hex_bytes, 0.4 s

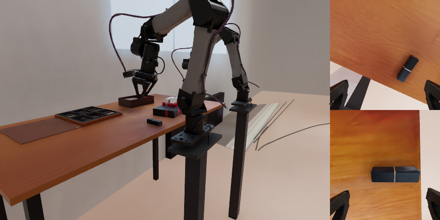R 200 220 1409, -3 100 0, 72 3 69, 89. L -88 141 826, -21 98 3, 18 0 98, 89. Camera 287, 0 24 97, 100 0 0

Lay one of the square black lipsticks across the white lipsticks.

8007FE8027F980B7FB0008008058007FD7F87FD002
